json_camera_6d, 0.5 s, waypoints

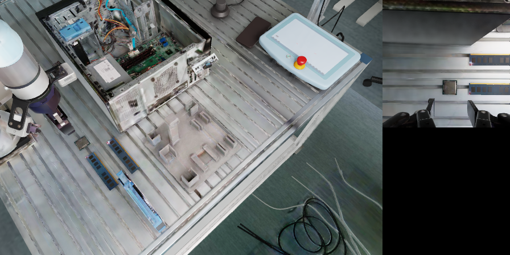R -335 -8 741, 1 46 89, 66 66 -36, 51. Camera 770, -2 -46 -89
{"arm": {"position": [-0.335, -0.008, 0.741], "rotation": [0.753, -0.587, 0.297, 0.657, 0.664, -0.356], "gripper": 0.051}}

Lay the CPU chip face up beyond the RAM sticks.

{"arm": {"position": [-0.334, -0.009, 0.739], "rotation": [0.754, -0.587, 0.296, 0.657, 0.664, -0.357], "gripper": 0.050}}
